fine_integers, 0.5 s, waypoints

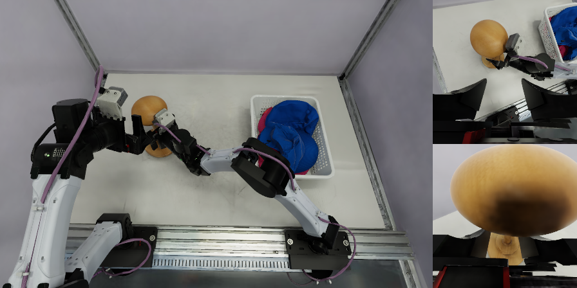R 364 252 114, 67 75 -1, 75 -67 0, 64. L 240 252 266, 74 -35 -58, -32 -94 15, 88. Camera -116 13 846, 50 1 -87, 2 -100 0
36421,25151,11400,-17309,-7716,-17129,6373,23969,25207,26591,25484,-3194,12532,8760

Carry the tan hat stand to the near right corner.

37451,25166,10625,-17583,-7840,-16932,5960,23975,25206,26603,25480,-3197,12539,8760
